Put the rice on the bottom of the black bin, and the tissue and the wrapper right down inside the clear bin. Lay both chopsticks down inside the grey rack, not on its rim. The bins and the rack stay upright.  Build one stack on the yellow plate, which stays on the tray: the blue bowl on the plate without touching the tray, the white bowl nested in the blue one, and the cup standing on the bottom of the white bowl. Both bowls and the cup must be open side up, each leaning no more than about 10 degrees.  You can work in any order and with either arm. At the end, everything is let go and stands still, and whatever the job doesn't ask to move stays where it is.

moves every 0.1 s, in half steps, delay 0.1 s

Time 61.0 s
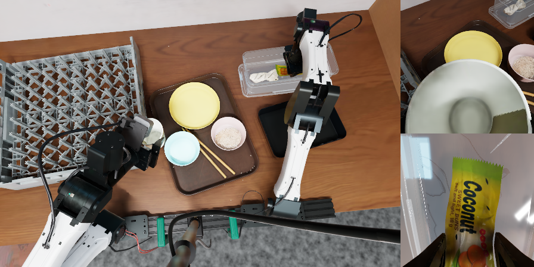C573 R581720378509599507512506401040 L463670304538560570588500452074

R513484509
R513480509506500499500
R513474509508500499500
R513470511508500499500
R513470511508500499500
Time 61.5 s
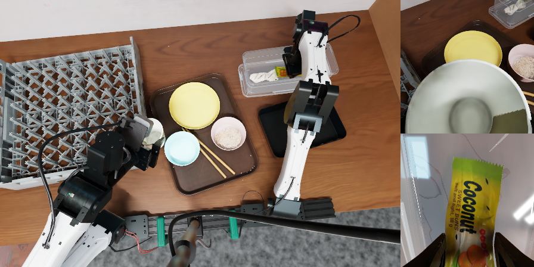C573 R581722378509599506512504401040 L463670304538560570588500452074

R513470511508500499500
R515466513510500497500
R515464513510500497500
R513464511510500499500
R513464513510500499500
R513464513510500497500
R513464513510500497500
R515464511510500497500
R513464511510500499500
R513464511510498499514
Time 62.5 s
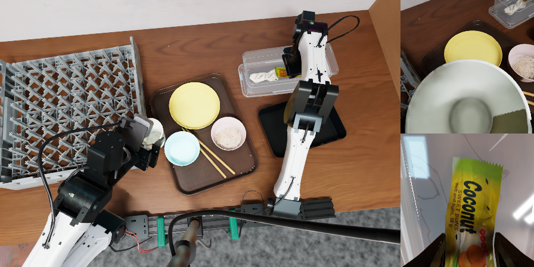C573 R581723377509599505512504401040 L463670304538560570588500452074

R513464511510500497512
R513464511510500497507
R515464511510500497500
R515462511510500497500
R513462511510500499500
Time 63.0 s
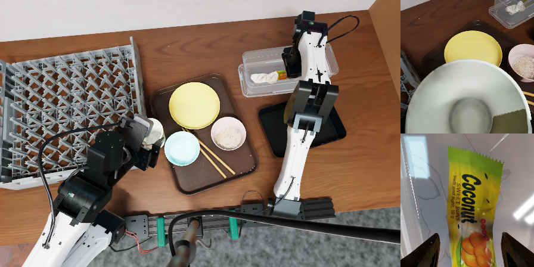C573 R581723378509599505513504401052 L463670304538560570588500452074

R514416517518500496500
R516368524529500493500
R518322526539500492500
R517324528539500492500
R517346528535500491500
R516338522537500491500
R502344498535494491500
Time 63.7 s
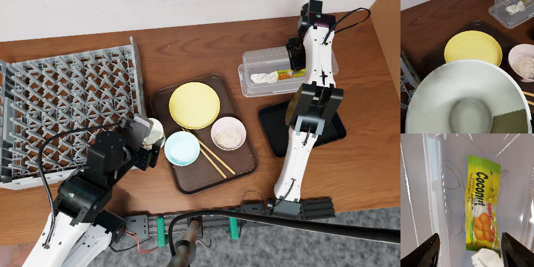C573 R581710380510598514513513402052 L463670304538560570588500452074

R502354496533494491500
R492346483535490489500
R473380467531482487500
R457408448527476486500
R450418451523474486500
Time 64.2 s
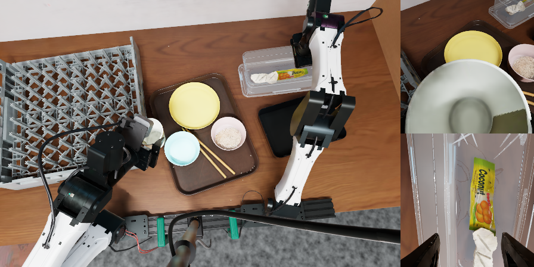C573 R578696374513595528518525405052 L463670304538560570588500452074

R444428451521470486500
R444438451522468484500
R445444447522468484500
R443444448522468482500
R445444449524468482500
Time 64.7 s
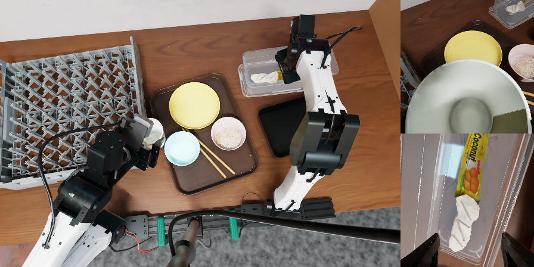C573 R565696363511593536537530412052 L463670304538560570588500452074

R447446449524468482500
R447448449524468482495
R445450449524468482495
R446452451522470484500
R446454451524470484500
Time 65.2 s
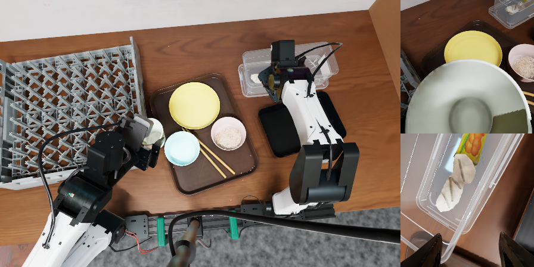C573 R551697349508589545559533426048 L463670304538560570588500452074

R448456451524470484500
R448456451524470484500
R448456453524472484500
R446458453526472484500
R450460455525472486500
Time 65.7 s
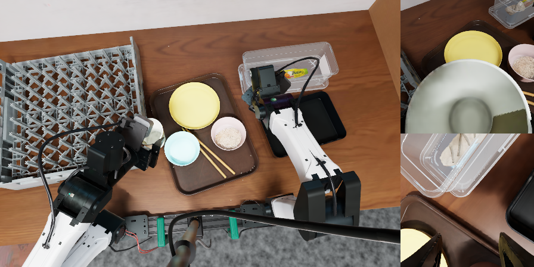C573 R539697338504586552574532441048 L463670304538560570588500452074

R450460455525472486495
R448460455525472486495
R448462455525474488500
R450462455525476488500
R450462455525476488500
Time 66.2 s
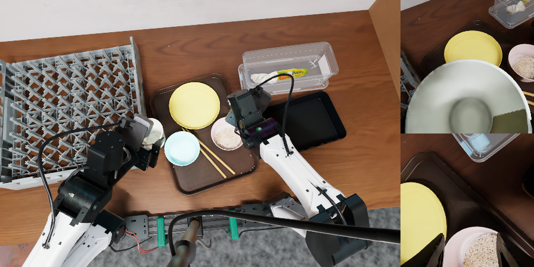C573 R526698326498582557587530461043 L463670304538560570588500452074

R450462459525476490500
R450462459527476492500
R448464457527478492500
R450464457525478494500
R451470461524480496500
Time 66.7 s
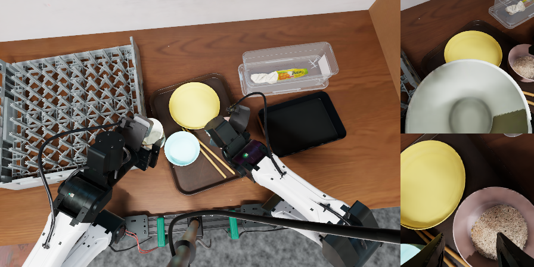C573 R513699314491578562596524484043 L463670304538560570588500452074

R457474468522484498500
R462476472520488498500
R470476481520492500500
R479484488518496502495
R487488493516498501495
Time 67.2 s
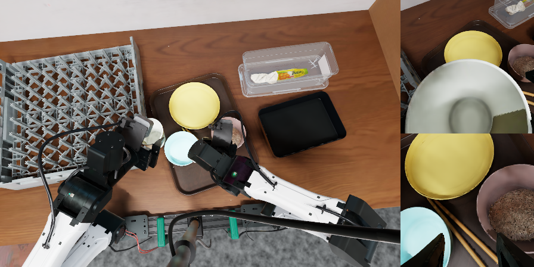C573 R504701306486575565598520499041 L463670304538560570588500452074

R488488497514498503500
R490484501512500503500
R490482501512500505500
R490482501512500505500
R492478501511500507500
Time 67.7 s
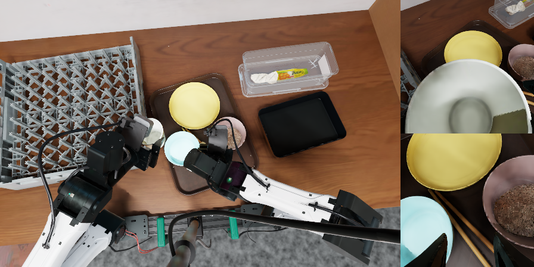C573 R502704304485574566598517503039 L463670304538560570588500452074

R492480503510500505500
R491480505511502507500
R493478505511502507500
R495476506509502507500
R495472508509502507500
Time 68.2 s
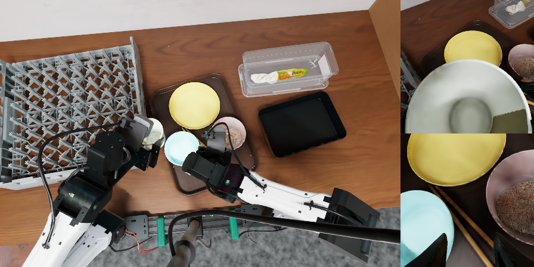C573 R502706303485574566599516504039 L463670304538560570588500452074

R495470510509502509500
R495470510509502509500
R495470508509502509500
R495470508509502507500
R495470508509502507500
R495470508509502507500
R495470510509502507500
R495470510509502509500
R495472508509502509500
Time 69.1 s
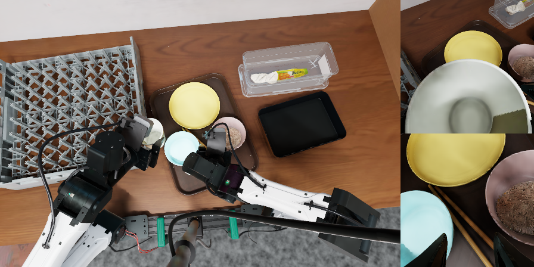C573 R502706303485574566599516504039 L463670304538560570588500452074

R495472508509502509500
R495472506507502507500
R495474506507502507500
R495474506507502507500
R495474506507502507500
R495474506507502507500
R495474506507502507500
R495474506507502507500
R495474506507502507500
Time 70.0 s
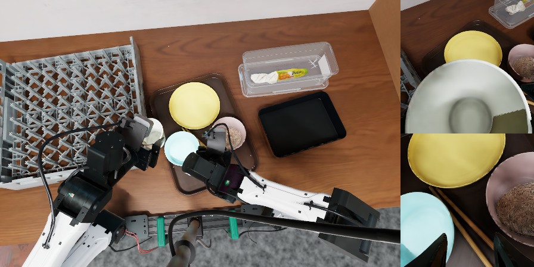C573 R501706304485573567599517504039 L463670303538560570588500452074

R495474506505502509500
R495474506505502509500
R495476506505502507500
R495478506505502507500
R495478506505502507500
R495478506505500507500
R495478506505500507500
R495480506505500507500
R495480506506500505500
R495480506504500504500
R495480506504500504500
R495480506506500505500
R495480506506500505500
R495480506504500504500
R496480504504500504500
R470488517505500509500
R443496531507500511500
R439500534507500509500
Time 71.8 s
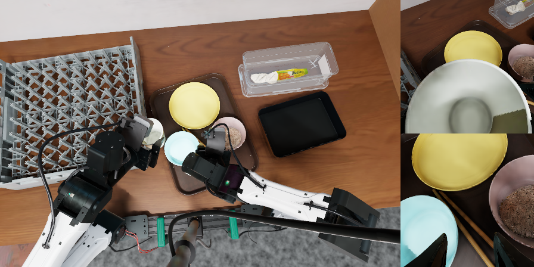C573 R498707305484571568598519503039 L463670303538560570588500452074

R458512524504500504500
R472516517504500504500
R483524512
R493526507502500500500
R504528502
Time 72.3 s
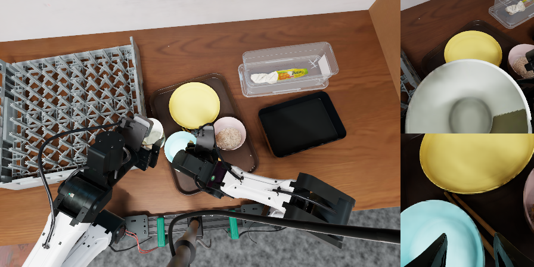C573 R493714308483571569598521504039 L463670303538560570588500452074

R504524502
R502516502
R502514502
R500512504
R500512504
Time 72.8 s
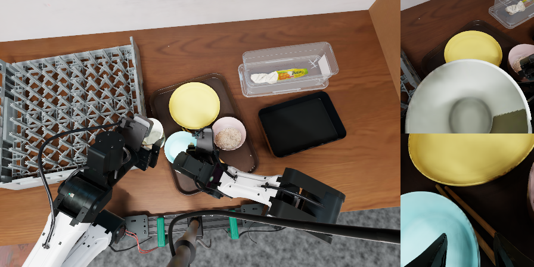C573 R493719308483571568598520503039 L463670303538560570588500452074

R502512504
R502508502
hold
R500496504
R500494504
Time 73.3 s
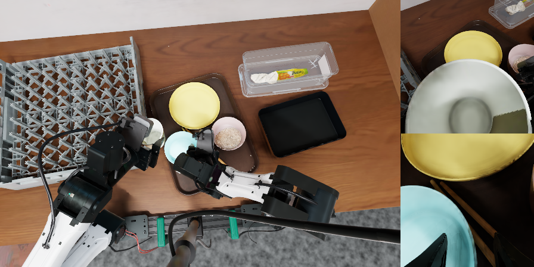C573 R493721308483571568598520503039 L463670303538560570588500452074

R498494504
R498494504
R498494504
R498494504
R498494504
R500494504
R500496504
R500496502
R500496502
R500496502
R500496502
R500496502
R500496502
R500496502
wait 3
R500496502500500500462
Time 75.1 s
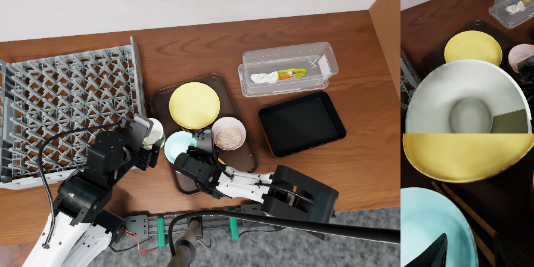C573 R493720308483571569598520504039 L463670303538560570588500452074

R500498502500500500462
R500498502500500500486
R500500500500500500492
R500500500500500500491
R500500500500500500491
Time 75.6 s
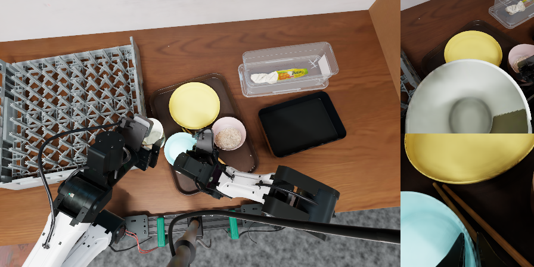C573 R493720308484571569598519504009 L463670303538560570588500452074

R489456505502502504492
R479412510505502511492
R477380532509498515492
R475364554510494519492
R491412572505486509492
R499460580500480502492
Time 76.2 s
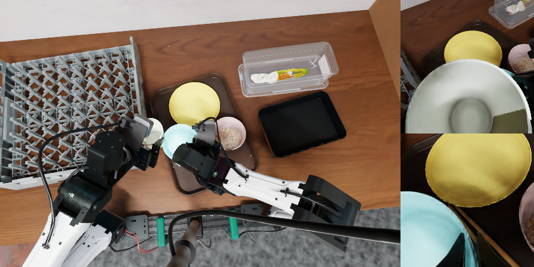C573 R494703314481567572597523504009 L463670303538560570588500452074

R499494580496474496492
R493500580496470496492
R489498579496466500492
R486494581498466502492
R484492581500466502492
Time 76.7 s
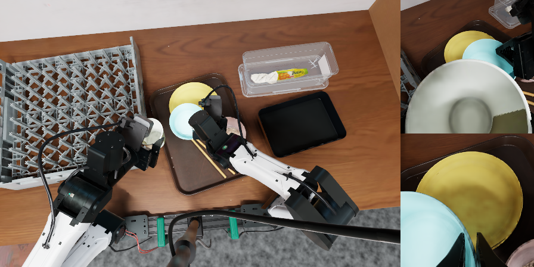C573 R499704332478569569597519512009 L463670303538560570588500452074

R482492583500466504492
R484490583500466504492
R484500583500468504492
R484510581501468506492
R482512563501472506492
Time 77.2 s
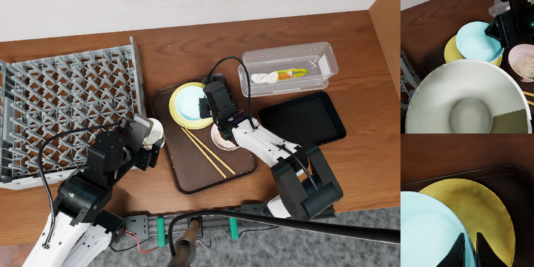C573 R502706349471570565596517524009 L463670303538560570588500452074

R483526533497476506492
R481528514497482506492
R483532508497486506492
R489534505495490506492
R494536499493492505492
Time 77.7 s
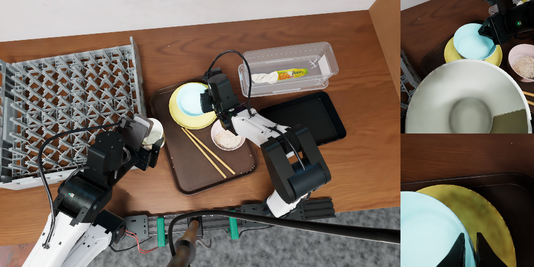C573 R501712354466570563593517531009 L463670303538560570588500452074

R496530496493492505492
R495530493493494505492
R495530493493494505492
R495532493493494505492
R495534491493494505492
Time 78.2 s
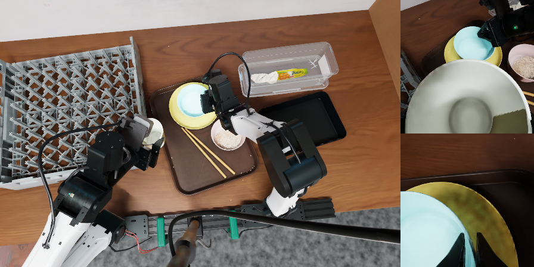C573 R501716354466570562593517532009 L463670303538560570588500452074

R495532491493496505492
R495530491493496505492
R495524493493496505492
R495518493493496505492
R495516493493496505492
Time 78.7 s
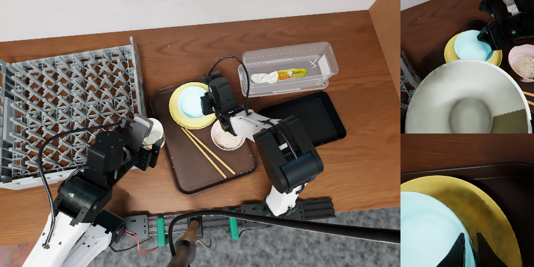C573 R501718354465571562593517532009 L463670303538560570588500452074

R495514493495496506492
R495514493495496506492
R495516493493496505492
R495514493493496505492
R495514493493496505492
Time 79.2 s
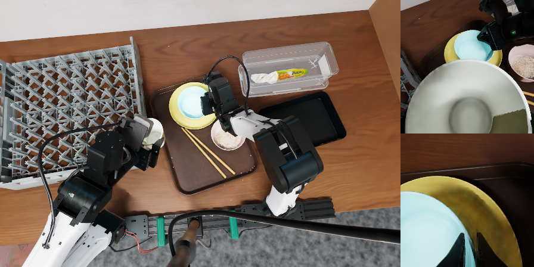C573 R501718354465570562593517533009 L463670303538560570588500452074

R495516493493496505492
R495514493493496505492
R495516493493496505492
R495516493493496505492
R495514493493496505492
R495516493494496503526
R495516493493496505526
R495514493493496505518
R495514493493496505500
R495514493493496505500
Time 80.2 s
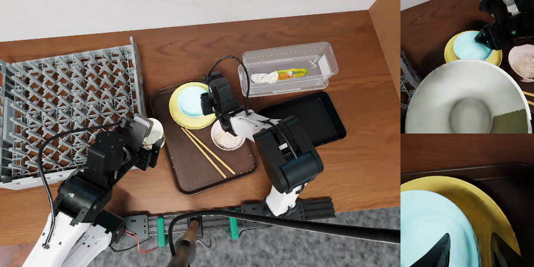C573 R501718354465570562593517533033 L463670303538560570588500452074

R495514493493496505500
R492468499499496508500
R489418507507496509500
R507398489507500509500
R518378478513504509500
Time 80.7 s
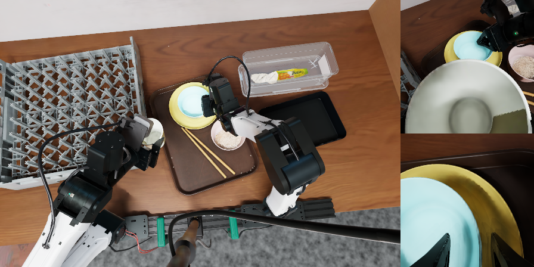C573 R502716351465573559593519533033 L463670303538560570588500452074

R534402461511506509500
R547444444504510504500
R552474437498512502500
R554478439500512502500
R556470441502514504500
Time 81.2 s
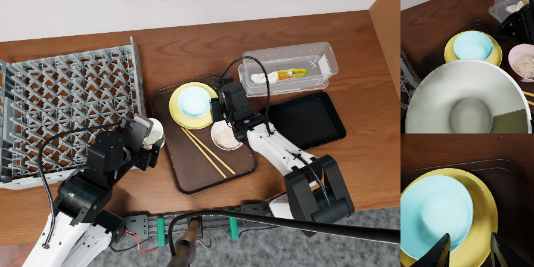C573 R510703340465570562593520531033 L463670303538560570588500452074

R558470441502516504500
R558470441502516504500
R560474441502516502500
R560474441502516502500
R556480443502516500500
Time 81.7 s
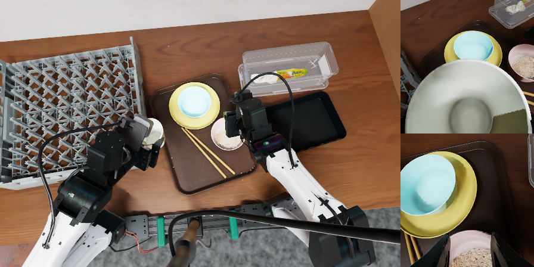C573 R522698326469571564595521523033 L463670303538560570588500452074

R551484449504514500500
R546490458504514500500
R539492466502512500500
R528496477500510500500
R522504484500508500500
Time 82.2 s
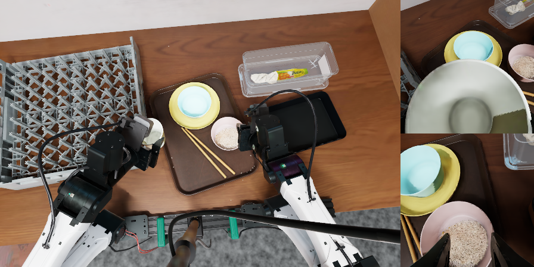C573 R530696317473570567596521517033 L463670303538560570588500452074

R519514486500506500500
R518518484
R513516485
R511512487500504500500
R511510489
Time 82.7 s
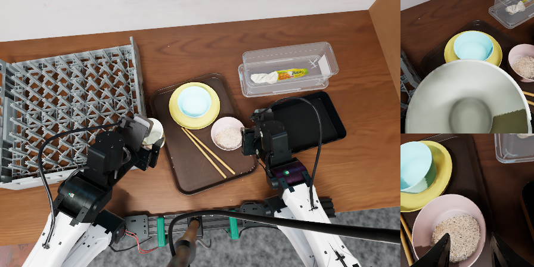C573 R533698314475570567597521515033 L463670303538560570588500452074

R509508491
R507508493
R507512495
R505512494496502500500
R504508496
